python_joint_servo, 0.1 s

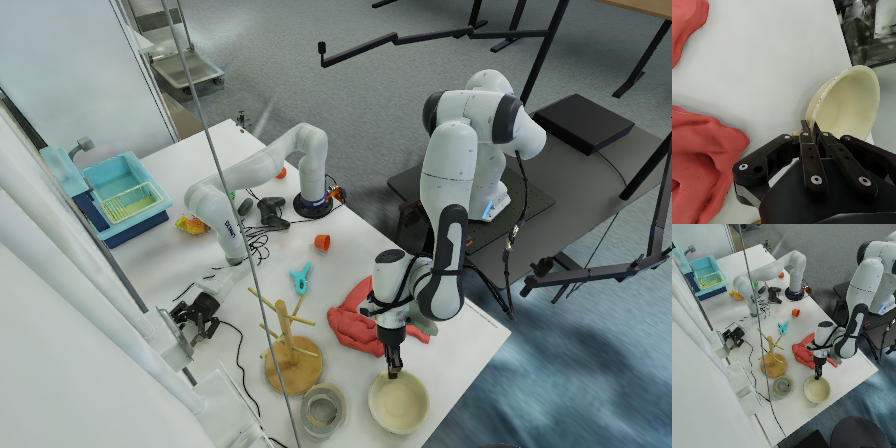R joints 9 43 20 -110 48 171 0, 606 320 52, 20 46 -87, 38 78 50, 7. Camera 912 525 1049, -35 -55 -76, -85 53 0
arm.servo_j([0.159, 0.758, 0.345, -1.912, 0.845, 2.977, -0.006])
arm.gripper.move(0.007)

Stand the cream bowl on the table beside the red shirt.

arm.servo_j([0.102, 0.741, 0.408, -1.971, 0.885, 3.034, -0.082])
arm.gripper.move(0.000)
